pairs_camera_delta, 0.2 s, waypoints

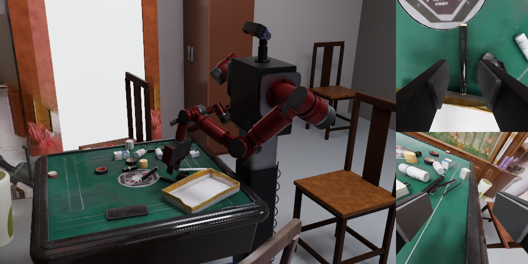R -129 -24 2271, -88 45 -16, -43 -58 69, 78. L -112 169 1800, -21 86 47, 56 -29 77, 35. Camera 850, 0 -94 -34

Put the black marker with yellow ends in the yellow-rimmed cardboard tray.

L: position x=-3 y=+10 z=+6 rotation rx=-0.1 ry=+0.0 rz=+0.0 grip=+1
